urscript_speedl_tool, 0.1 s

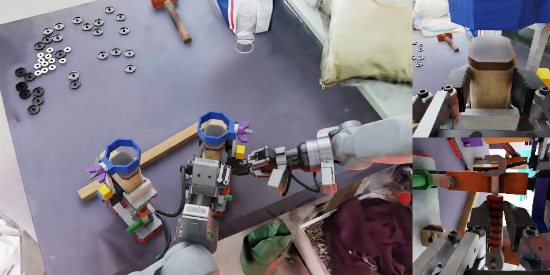R 49 891 491, -96 29 -1, -29 -96 4, 18. L 15 769 480, 15 17 97, 99 0 -16, 42. Camera 1030, 0 84 55, 100 0 0

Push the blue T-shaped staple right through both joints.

speedl(in_tool([-0.004, 0.007, 0.013, 0.00, 0.00, 0.00]), a=5) # right
rq_move(249) # right
speedl(in_tool([0.000, 0.000, 0.000, 0.00, 0.00, 0.00]), a=5) # left
rq_move(181) # left
